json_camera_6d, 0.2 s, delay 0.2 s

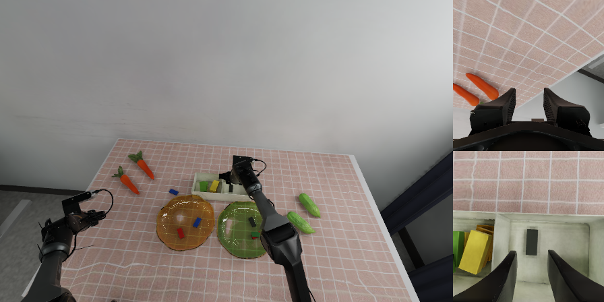R 32 135 981, -12 31 94, 99 8 10, 29. L -509 252 788, -27 18 95, -90 31 -32, 36. Camera 903, 3 -68 -73
{"right": {"position": [0.032, 0.135, 0.981], "rotation": [0.049, -0.946, 0.321, 0.992, 0.083, 0.096], "gripper": 0.029}, "left": {"position": [-0.509, 0.252, 0.788], "rotation": [0.354, 0.932, -0.077, -0.895, 0.314, -0.316], "gripper": 0.036}}

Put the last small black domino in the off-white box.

{"right": {"position": [0.063, 0.174, 0.936], "rotation": [-0.114, -0.895, 0.432, 0.989, -0.060, 0.136], "gripper": 0.035}, "left": {"position": [-0.509, 0.252, 0.788], "rotation": [0.353, 0.932, -0.078, -0.895, 0.313, -0.318], "gripper": 0.036}}
